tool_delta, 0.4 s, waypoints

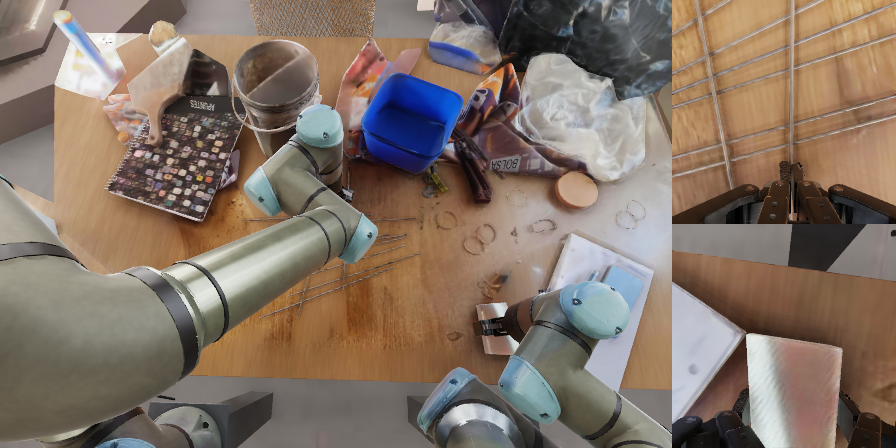R 342 780 61, 0 100 0, -100 0 -9, 69. L -26 778 353, 1 100 0, -97 1 23, 4. Camera 794, 0 93 36, 100 1 0

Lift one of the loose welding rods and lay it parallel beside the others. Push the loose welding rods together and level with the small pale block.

R500499492501500500479 L501500486500500500496
